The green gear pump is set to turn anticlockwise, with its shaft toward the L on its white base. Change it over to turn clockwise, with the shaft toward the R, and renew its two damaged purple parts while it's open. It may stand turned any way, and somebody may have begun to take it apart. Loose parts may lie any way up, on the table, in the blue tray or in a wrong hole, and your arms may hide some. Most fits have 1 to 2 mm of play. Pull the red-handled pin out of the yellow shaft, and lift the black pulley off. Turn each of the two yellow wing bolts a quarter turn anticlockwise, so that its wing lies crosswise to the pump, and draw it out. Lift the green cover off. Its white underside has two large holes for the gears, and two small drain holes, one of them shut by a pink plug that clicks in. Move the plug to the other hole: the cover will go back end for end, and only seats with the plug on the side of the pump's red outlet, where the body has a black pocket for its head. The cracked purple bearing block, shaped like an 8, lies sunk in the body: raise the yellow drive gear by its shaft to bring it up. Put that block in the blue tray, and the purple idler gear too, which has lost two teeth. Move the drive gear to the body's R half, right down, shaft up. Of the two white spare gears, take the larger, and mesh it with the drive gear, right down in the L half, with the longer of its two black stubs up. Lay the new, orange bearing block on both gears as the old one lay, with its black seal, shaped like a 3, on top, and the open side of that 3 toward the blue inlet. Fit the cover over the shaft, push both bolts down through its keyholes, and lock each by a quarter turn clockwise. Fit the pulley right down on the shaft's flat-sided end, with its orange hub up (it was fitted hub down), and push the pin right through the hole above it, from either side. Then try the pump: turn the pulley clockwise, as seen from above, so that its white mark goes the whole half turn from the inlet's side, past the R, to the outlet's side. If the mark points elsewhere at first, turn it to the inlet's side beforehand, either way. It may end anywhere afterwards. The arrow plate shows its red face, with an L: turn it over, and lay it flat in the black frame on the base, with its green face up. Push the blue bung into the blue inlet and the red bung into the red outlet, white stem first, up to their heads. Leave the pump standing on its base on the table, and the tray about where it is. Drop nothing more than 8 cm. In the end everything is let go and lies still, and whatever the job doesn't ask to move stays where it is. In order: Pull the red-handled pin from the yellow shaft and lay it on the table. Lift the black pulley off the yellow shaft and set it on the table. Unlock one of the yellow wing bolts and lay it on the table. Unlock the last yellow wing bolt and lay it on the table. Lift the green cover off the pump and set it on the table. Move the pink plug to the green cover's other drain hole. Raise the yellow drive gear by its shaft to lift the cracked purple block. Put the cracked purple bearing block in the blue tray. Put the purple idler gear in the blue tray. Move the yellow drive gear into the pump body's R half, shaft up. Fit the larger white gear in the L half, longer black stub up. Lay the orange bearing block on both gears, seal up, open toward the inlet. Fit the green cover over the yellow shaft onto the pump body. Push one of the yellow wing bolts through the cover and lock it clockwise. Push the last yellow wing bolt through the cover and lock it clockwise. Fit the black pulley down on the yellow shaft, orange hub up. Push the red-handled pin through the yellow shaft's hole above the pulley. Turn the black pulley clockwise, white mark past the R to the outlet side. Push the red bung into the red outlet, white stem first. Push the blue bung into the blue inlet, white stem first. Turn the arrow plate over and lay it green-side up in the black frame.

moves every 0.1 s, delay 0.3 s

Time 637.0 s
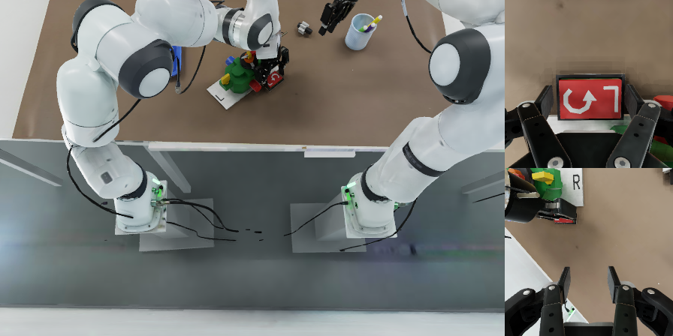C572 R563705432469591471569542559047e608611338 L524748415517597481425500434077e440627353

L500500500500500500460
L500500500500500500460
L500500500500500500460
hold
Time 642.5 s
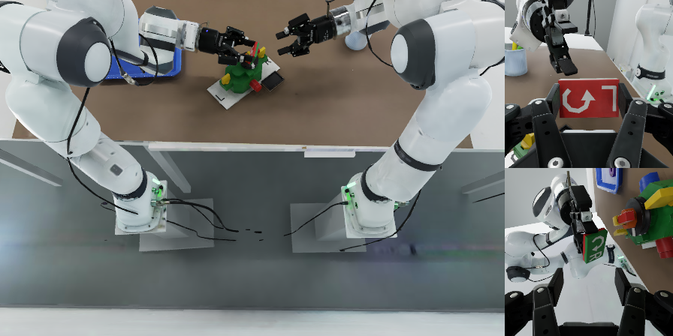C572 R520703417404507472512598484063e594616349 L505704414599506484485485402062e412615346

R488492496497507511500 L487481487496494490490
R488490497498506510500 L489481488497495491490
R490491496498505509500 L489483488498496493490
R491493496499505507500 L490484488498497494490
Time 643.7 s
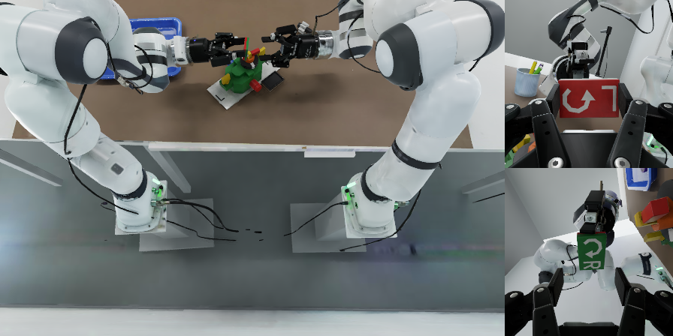C572 R509701414403487481492596472063e589618351 L500699414599485498494474404062e410615346

R498496500501503503500 L494487488
R498496499501503503500 L494488488
R498496499501503503500 L494488488
R499496499501503503500 L494488488
R499496499502503503500 L494488488
R499496499502503503500 L494488488
R499496499502503503500 L494489490
R499496499501503503500 L496491492
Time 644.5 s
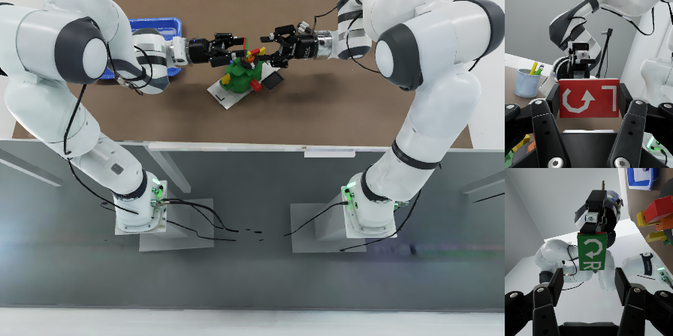C572 R508701414403486481492596472063e589618351 L500699414599484499494473404062e410615345

R499496499501503503500 L497494496
R499497498501502502500 L499497498
R499497498501502502500
R499497498501502502500
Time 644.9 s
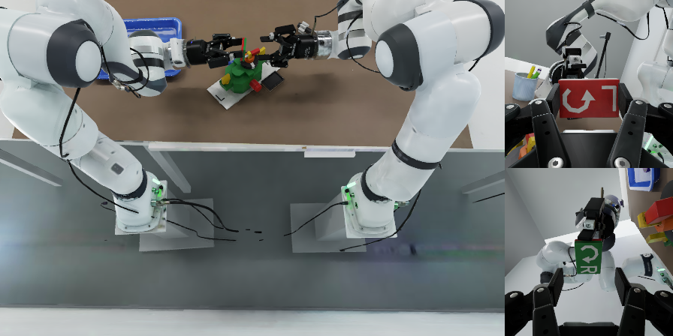C572 R508701414403486482491596472063e588618351 L498696411598482499494474404062e408614343

R499497498501502502500
R499497498501502502500
R499497498501502502500
R500497498
R500497498
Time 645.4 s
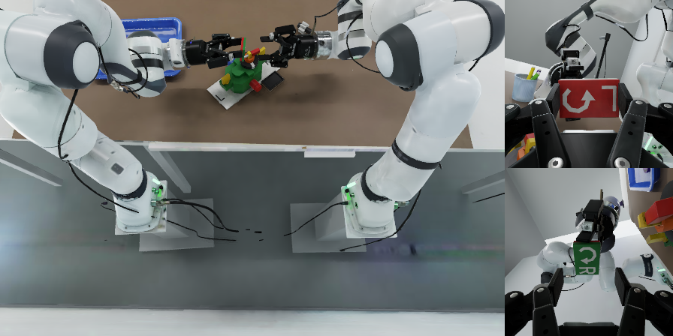C572 R508701414403486482491596473063e588618351 L498696411598482499494474404062e408614342

R501496499
R501496499
R501496499
R501496499
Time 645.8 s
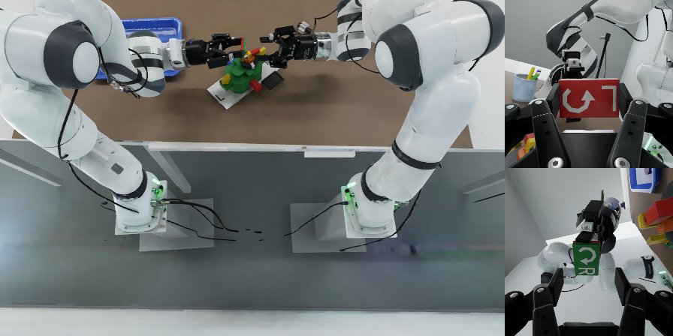C572 R508701414403485483490596473063e588618351 L498696411598482499495474404062e408614342

R501496499
R501496499
R501496499
R501496499
R501496499
R501496499
R501497499
R501498500
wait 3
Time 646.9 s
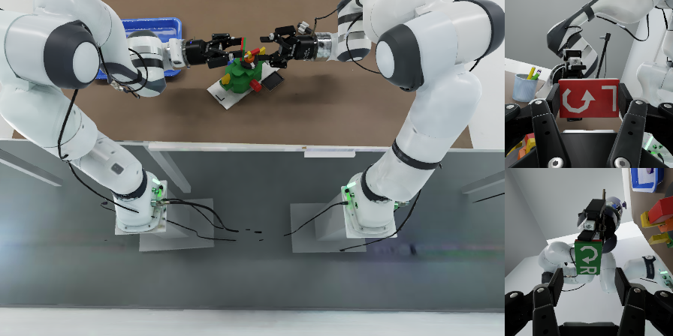C572 R508700413403484483489596474063e589618350 L498696411598482499495474404062e408614342

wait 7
R497500500
R493499500
R486498499500499500500
R480497498
R480498497
R479499498
R481500500
R482500501
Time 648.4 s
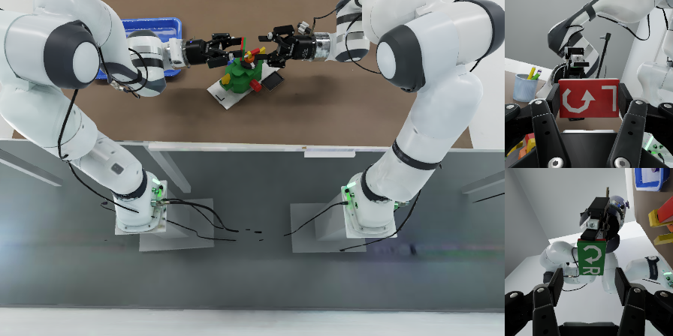C572 R505699412403482483487596473063e589618350 L498696411598482499495474404062e408614342

R484500502
R484500502
R484500503
R486501503
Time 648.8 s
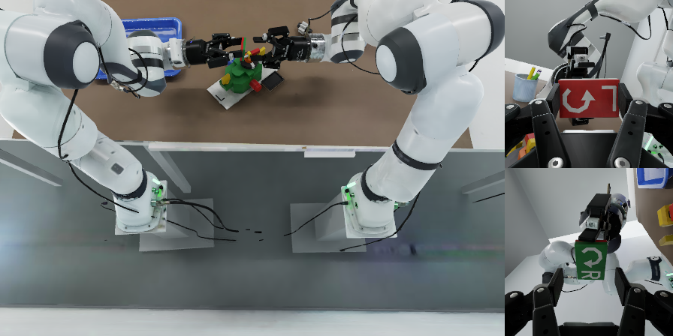C572 R502698411403482483487596474063e588618349 L498696411598482499495474404062e408614342

R487501503
R487501503
R488501503
R490501503
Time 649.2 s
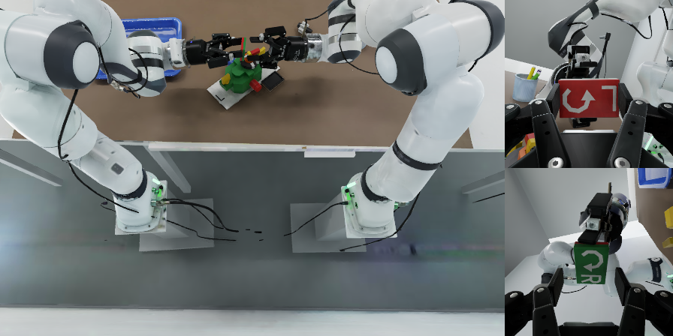C572 R500698411403482483487596474063e588618349 L498696411598482499495474404062e408614342

R491501504
R492501504
R492501504
R492502504
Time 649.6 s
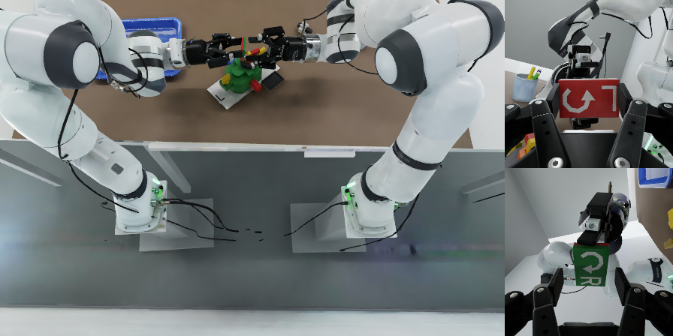C572 R499698411403482483487596474063e587618348 L498696411598482499495474404062e408614342

R492502504
R492502504
R492502504
R492502504
R493501503
R494501503
R497502502
R499502502
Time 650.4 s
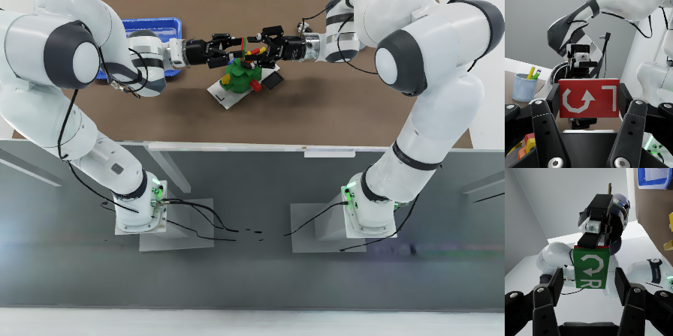C572 R498698411403483483488596474063e587618348 L498696411598482499495474404062e408614342

R499503501
R500503501
R500503501
R500503501
R500503501
R500503501
R500503501
R500503501
R499502501
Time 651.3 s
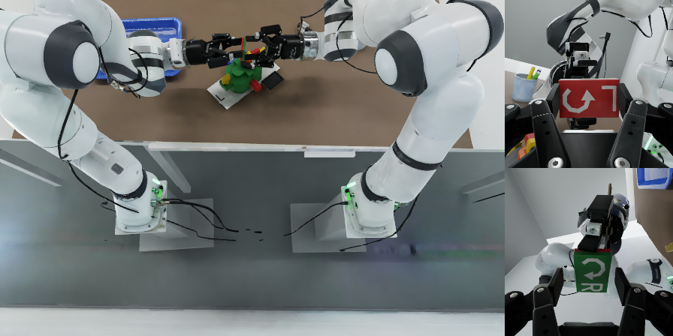C572 R497698411403484483489596474063e587618348 L498696411598482499494474404062e408614342

R499502501500499500460
R499502501500499500460
R499502501500499500460
R500502501500500500460
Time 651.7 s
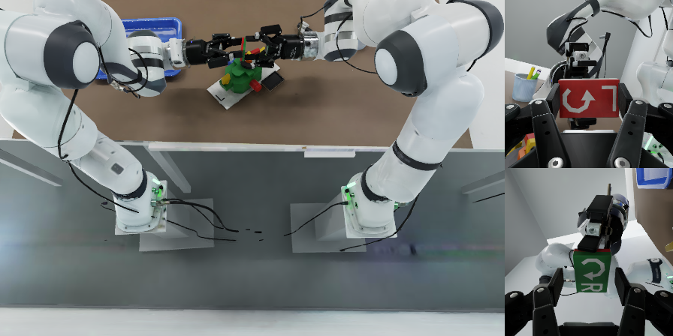C572 R497698411403484483489596474063e587618348 L498696411598482499494474404062e408614342

R499500500500499500460
R499500500500499500460
R499500500500499500460
hold
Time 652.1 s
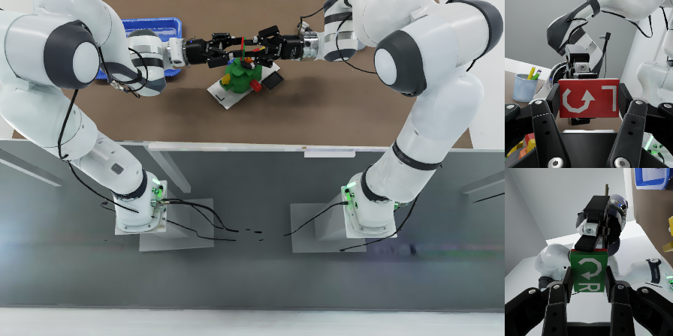C572 R497698412403484483489596473040e587618348 L498696411598483499495474404062e408614342

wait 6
L501501499
L501501498
L501501498
L502501498
L502501498
L502501498
L502501499
L502500499
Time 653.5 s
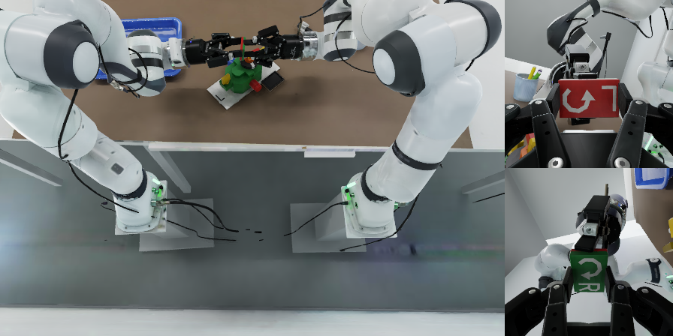C572 R497699412403484482490596473040e586618349 L498696411598483499495474404062e408614342

L502500499
L502500499
L502500499500500500514
L502500499500500500513
L502500499500500500513
L501500499500500500507
R502502498 L499500502
R503503497 L497500504
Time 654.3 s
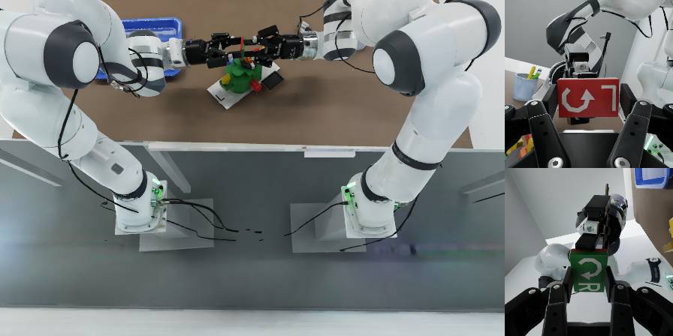C572 R496698412403484482489596474040e586618349 L498696411598483499494474404074e408614342

R503503498 L497500504
R503503498 L497499504
R503502498 L497499504
R503502498 L497499504
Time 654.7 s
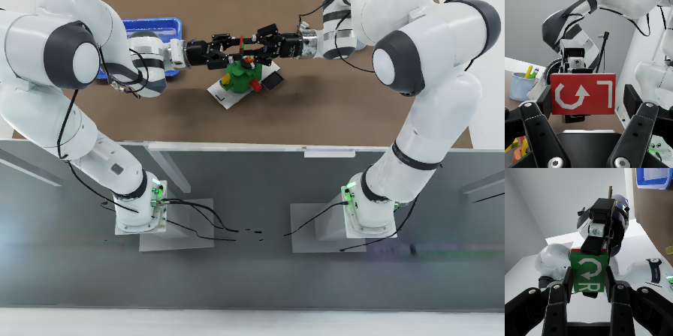C572 R496698412403484482489596474040e586618349 L499696410598483498494474404074e408614342

R503502498 L497499504
R503502498 L497499504
R503502498 L497499504
R503502498 L497499504
R503501498 L497499504
R503500499 L498499504
R502499499 L498499504
R502499500 L498499503
R502498500 L499499503
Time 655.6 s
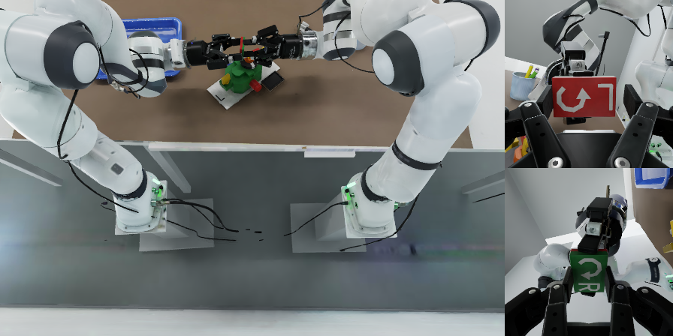C572 R496699412403485482490596473040e586618349 L499696410599483498494474404074e408614342

R502498500 L499499503
R502498500 L499499502
R502498500 L499499502
R502498500 L499499502
R502498500 L499499502
R502498500 L499499502
R502498500 L499499502
R502498500 L500499502
R501498500
R501498501
R501498501
R501498500
R501498500
R501498500
R501498500 L496500501
R501498500 L492501500
R501498500 L481503500
R501498500 L472505498
L461507496499501503500
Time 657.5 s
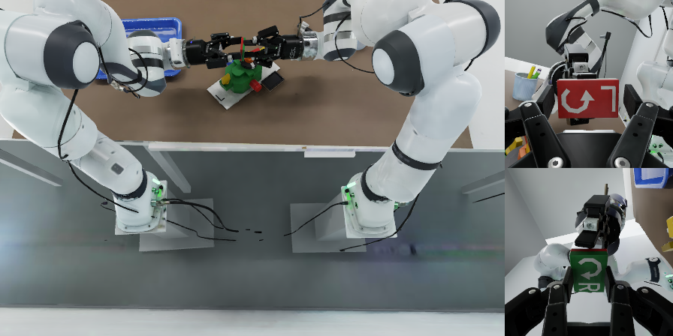C572 R497699412403485482490596473040e586618349 L498696411599483500495474404074e407614342

L454509494497500506500
L463505492497500505500
R500496499 L469500492493499510500
R500493500500501499490 L474497491490498516500
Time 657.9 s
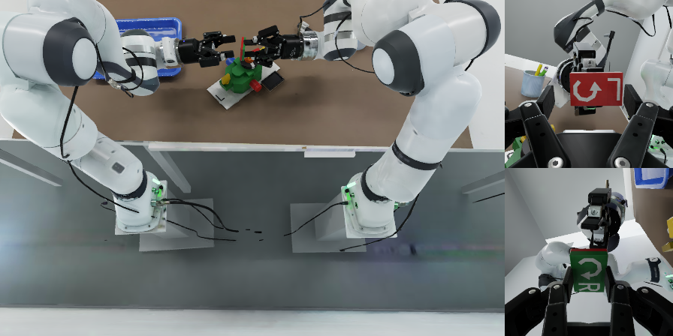C572 R497699412403484482490596473040e586618349 L489699414599486502498474404074e405614342

R502492500499502495490 L475495492488497520500
R504493501498502491490 L473491492488496522500
R507496502495504484490 L472490491489495522500
R509498502493505480490 L472493491489495523500
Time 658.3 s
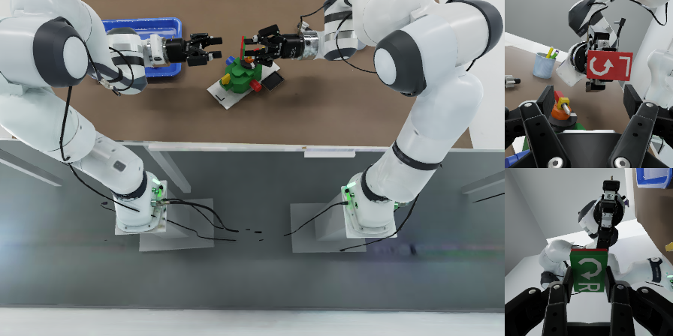C572 R497697412403484482489596474040e589617347 L481703417600500506505466406074e401613335

R510501502492506477490 L473496491489495523500
R511503500491507477490 L473499492488495523500
R510506500490507476490 L473501494488495523500
R510509499490507476490 L473502495488495524500
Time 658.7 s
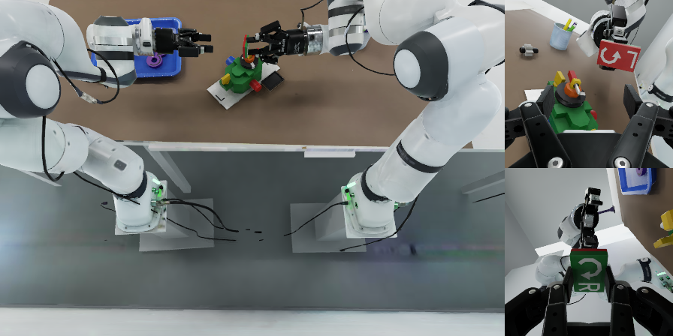C572 R500698413401501486506595470040e597613341 L473701419597524510520458412074e394612320

R509512499490507475490 L473502498489495524500
R508513500491507475490 L473501500489494524500
R507514500491507475490 L473501501489494524500
R507514501491507475490 L473502502489494524500
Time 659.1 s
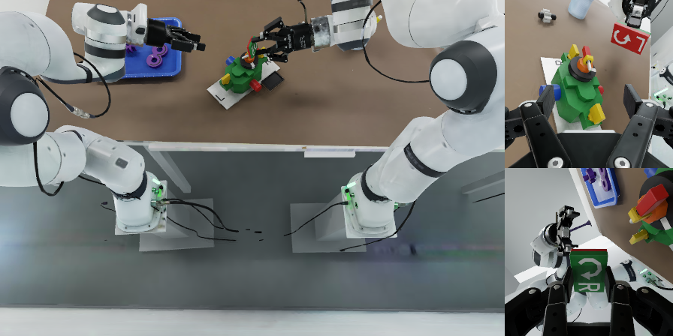C572 R506700414404525491526588460040e607611334 L465702419587547510535453419074e392613311

R508515502491507476490 L472502502489494525500
R508516503491508476490 L472502503489493525500
R508516505492508476490 L472502503489493525500
R508516506492508476490 L472503502489494524500
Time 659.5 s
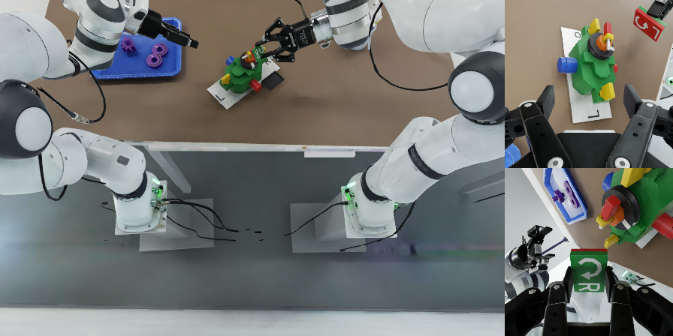C572 R510705414413549493546574451040e612610329 L458703421573568508550455426074e395613307

R507516508492509476490 L475504501489495522500
R507516509492509476490 L477505501489496519500
R507518510492509476490 L482506501491497515500
R506521511492509475490 L485508501492498512500
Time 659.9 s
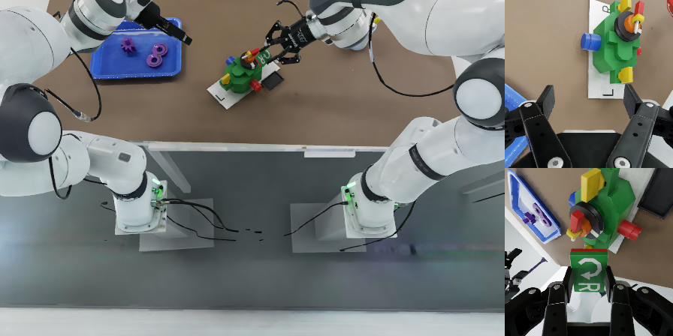C572 R515711413428569492560556443040e612610327 L450702423555583506565462434074e398613306

R505525512492509475490 L489508501494499508500
R504528512491508474490 L492508500495500506500
R503532512491507474490 L493507499495500505500
R503534513490507474490 L494507498496500505500
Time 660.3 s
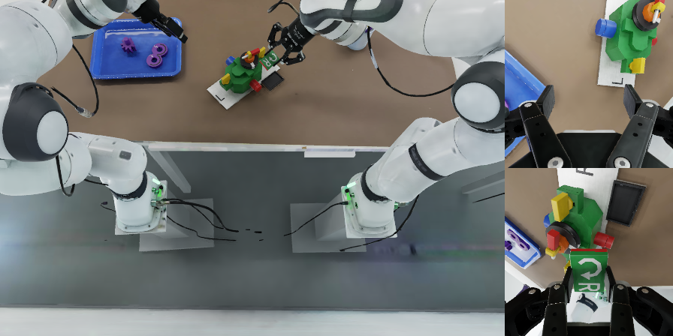C572 R520715413446584492567536435040e610610328 L447702424546589503571466438074e400613306

R501539513491507477490 L494506497496500504500
R499540512492506480490 L494506497496500504500
R497537511494505484490 L494506497496500504500
R494533509495504489490 L494506497496500504500
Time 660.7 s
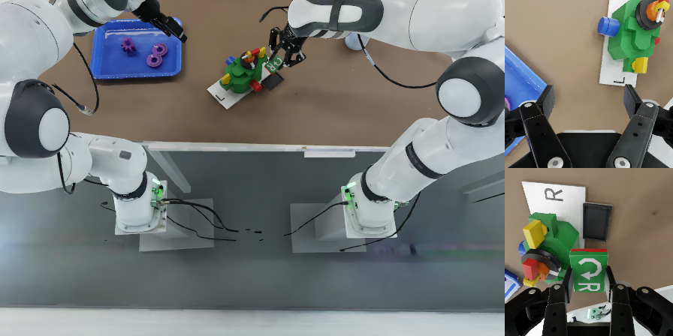C572 R525723414468594487569514429040e604610331 L447702424545589503571466439074e400612307

R492527508497503493490 L494506498497501504500
R491522507498502495490 L494506498497501504500
R491518506499502497490 L495505499497500504500
R490517507499502498490 L496505499497500503500
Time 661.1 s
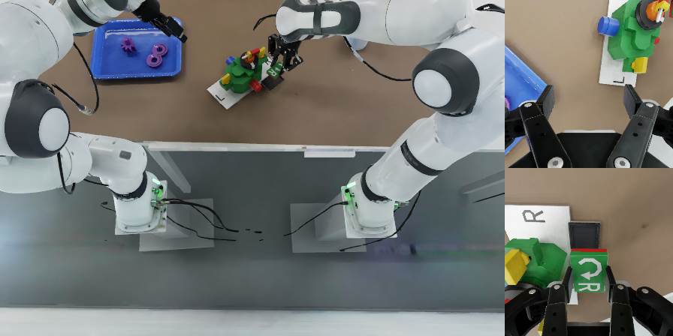C572 R526732415478596483567503426040e597612337 L447703424545589502571466439074e400612308

R490514507 L496504499498500503500
R489515508 L496504499498500503500
R488516508 L496504499498500503500
R487517507 L496504499498500503500
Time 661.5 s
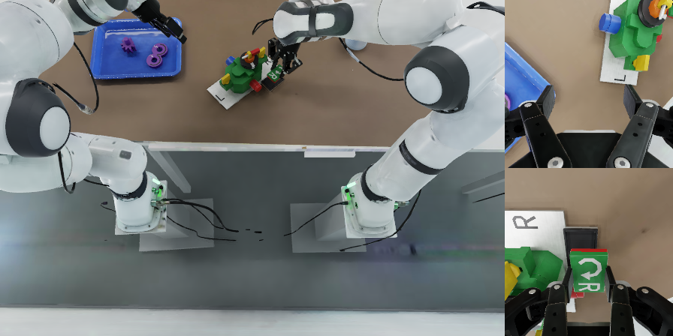C572 R527735415480596482567500426040e595613338 L446703424544590502572466439074e401612308

R487516507 L496504499498501502500
R487513506 L496504499498501502500
R487511506 L497503499
R487509506 L498503499
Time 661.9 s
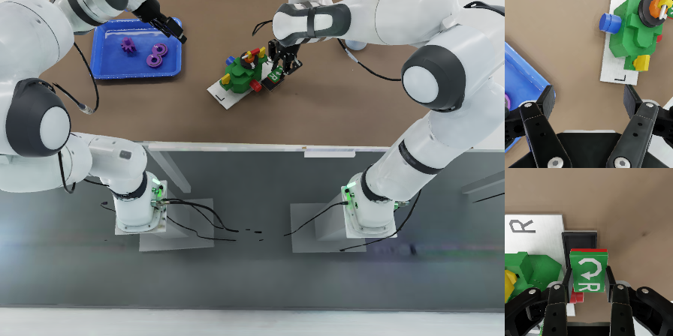C572 R527737415481596482567500426040e594613339 L446703424544590501572466439074e401612308

R487509506 L498502499
R487509506 L498502499
R487509506 L498502499
R487509506 L498502499
R487509506 L498503499
R488508506 L498502500
R490506505 L499502500
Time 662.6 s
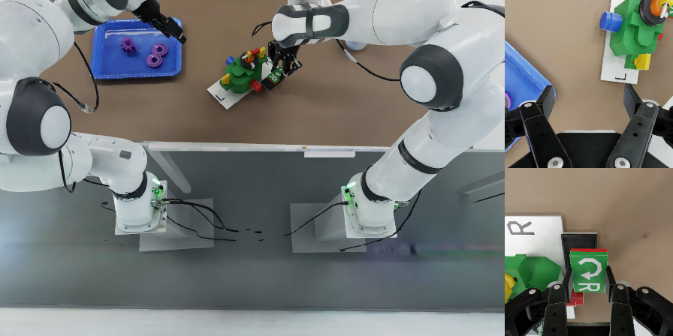C572 R527737415481597482567500426040e593613340 L446703424543590501572466439074e401612308

R494503504
R496500503
R498498502
R498498501
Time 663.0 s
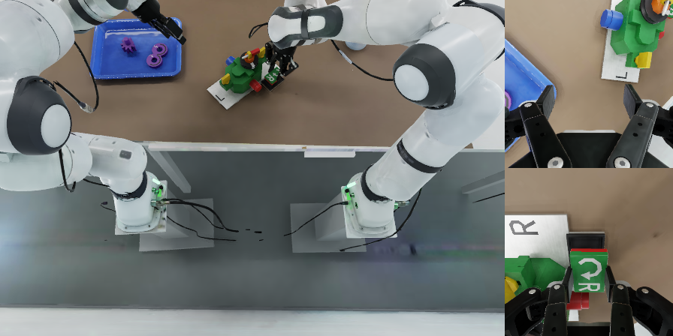C572 R525740416481597482567500425040e591614341 L446704424543590500572466439074e401612309

R498498500
R498498500
R498498500
R498498500
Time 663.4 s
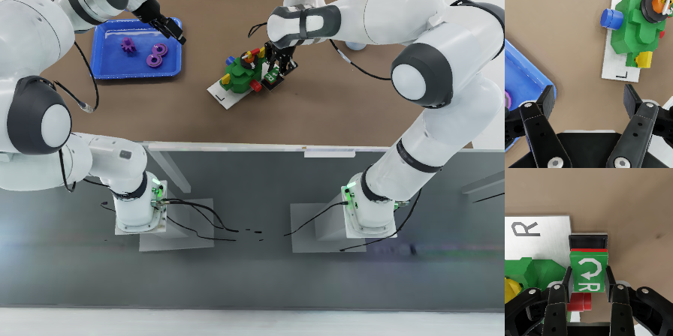C572 R524740417481597483566500425040e590614342 L446704424542591500572466439074e401612309

R498498499
R499499499
hold
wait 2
R500503499501500501490
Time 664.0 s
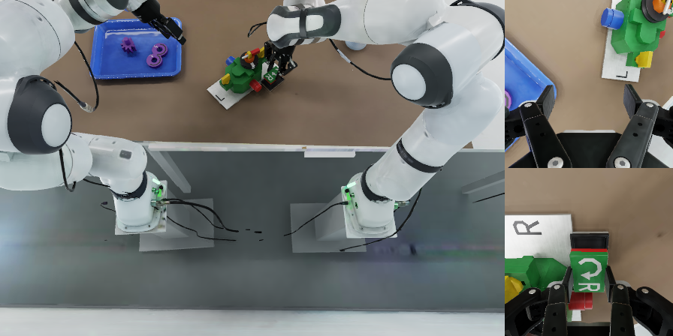C572 R524740417480596483566500425040e590615342 L446704424542591500572466439074e401612309

R500506499
R501509499502499502490
R502512498
R503514498
R504513497
R504511497
R504510497
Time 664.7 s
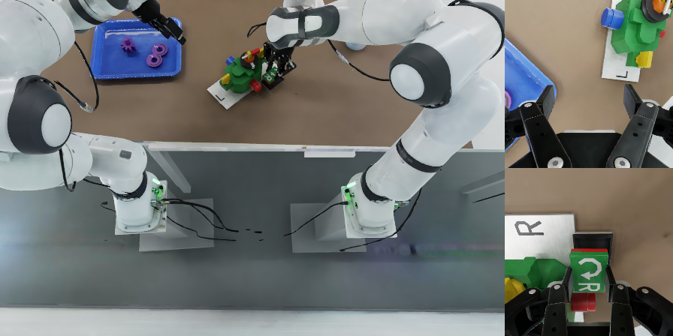C572 R523742417479596484565502424040e589615342 L446704424542591500572466439074e401612309

R503507497
R503505497
R503503497
R504503497
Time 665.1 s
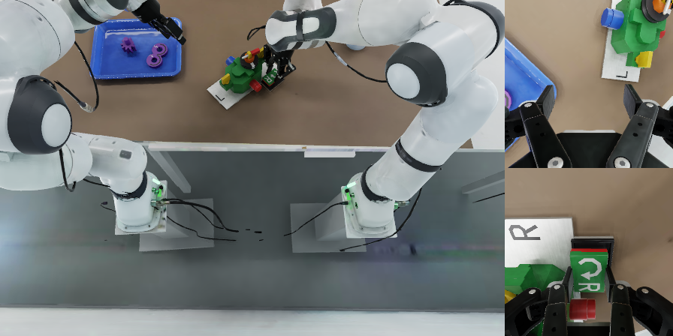C572 R523744417479596484565502424040e588615343 L446704424542591500572466439074e401612309

R504503497
R504502497
R503501498
R502501498
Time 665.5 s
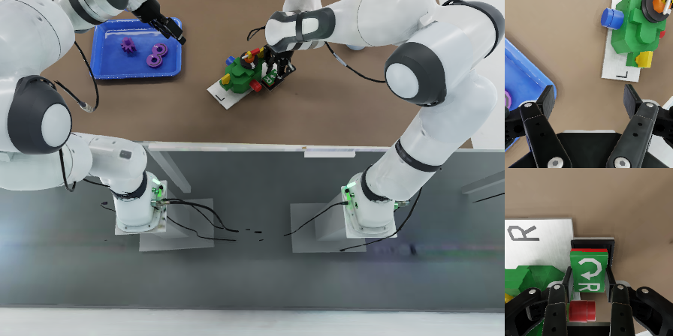C572 R523745417479596484566502425040e588615343 L446704424542591500572466439074e401612309

R502501498
R502501498
R502501498
R502501498
R502501497
R502500498
R501499498
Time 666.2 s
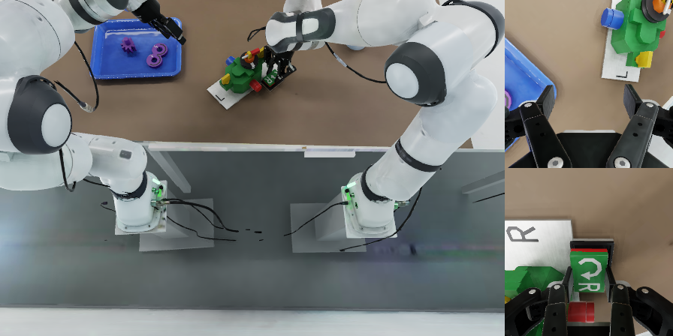C572 R524745417479596484566502425040e588615343 L446704424542591500572466439074e401612309

R501498499
R500498499
R500498499
R500498499
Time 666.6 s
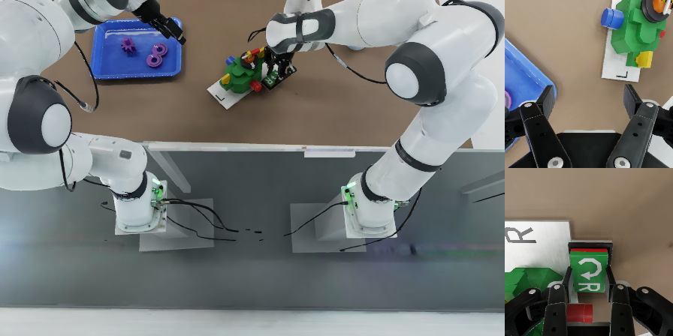C572 R524746417479596484567502425040e588615343 L446704424542591500572466439074e401612309

R501498499
R501498499
R501498499
R500498499
R501498498
R501498497
R501498497
R501498497
R500497498
R500497499
R500497499
R500497499
R500497499
R500497499
R500497499
R500497499
R500498498
R501498498
R501499498
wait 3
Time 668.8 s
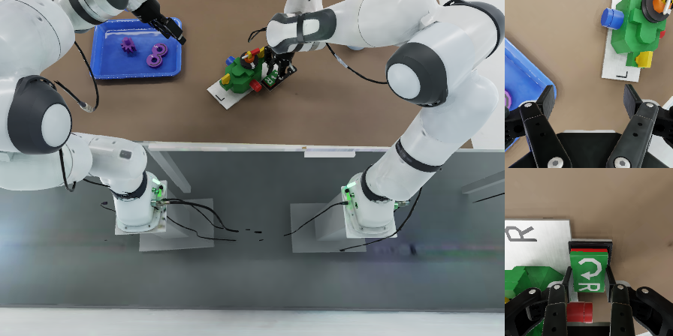C572 R524745417478596484567503425040e589615343 L446704424542591500572466439074e401612309

hold
R500501499
R500502500
R500503500
R500504500
R499505501
R499506501
R499506502
R499506503
R499505503
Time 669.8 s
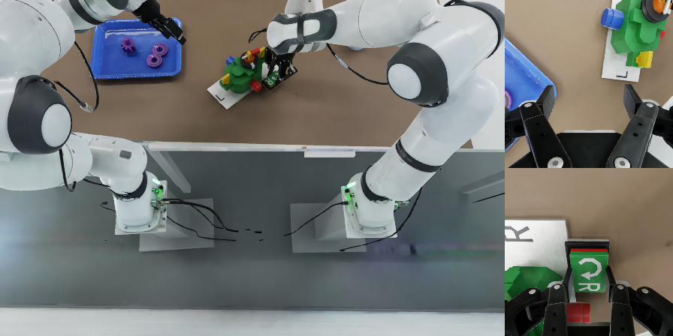C572 R524745416479596484567502425040e589615343 L446704424542591500572466439074e401612309

R499505503
R499505503
R499505503
R499505503
R499505503
R499505503
R499504502
R499504502
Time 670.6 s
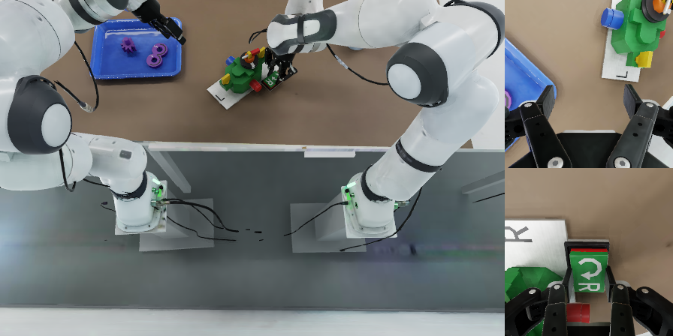C572 R524746416478596484567503425040e589615343 L446704424542591500572466439074e401612309

R499503501
R499503501
R499503501
R499503501
R499503501
R499503501
R500503501
R500503501
R500503501
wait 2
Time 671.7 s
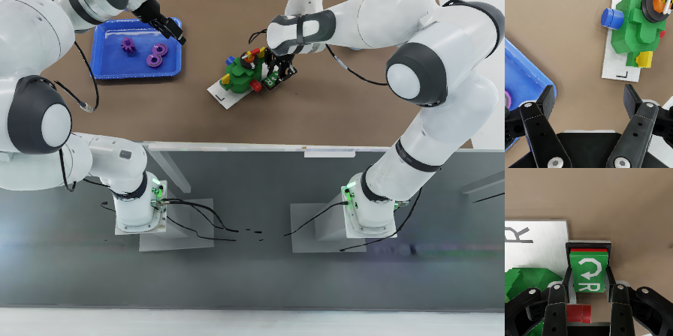C572 R524747416478596485566503425040e588615343 L446704424542591500572466439074e401612309

hold
R500500501500500500514
R500500501500500500510
R500500501500500500510
R500500501500500500507
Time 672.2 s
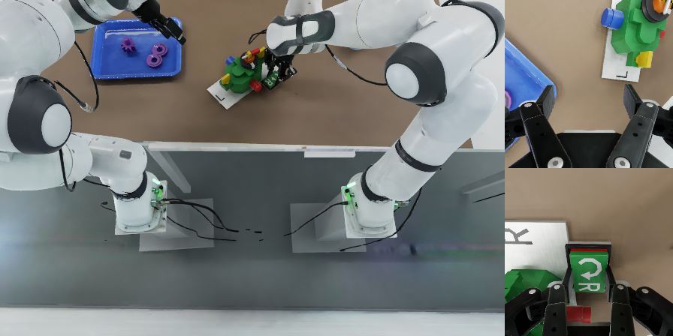C572 R524747416478596485566503425040e588616343 L446704424542591500572466439074e401612309

R499498502
R498497502
R498497502
R499497502
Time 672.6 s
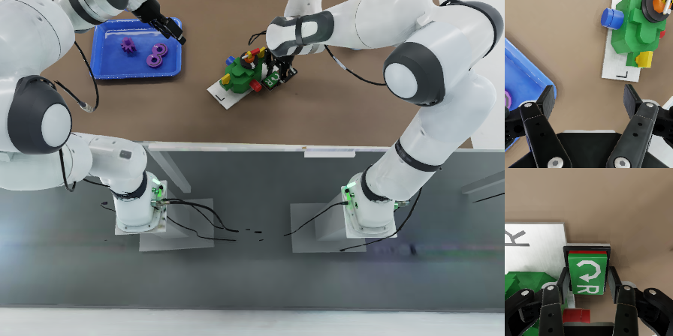C572 R524748416479596484567502425049e588616344 L446704424542591500572466439074e401612309

R499497502
R499497501
R499497501
R499497501
R499497501
R499497501
R499497501
R499497501
R500497500
R500498500
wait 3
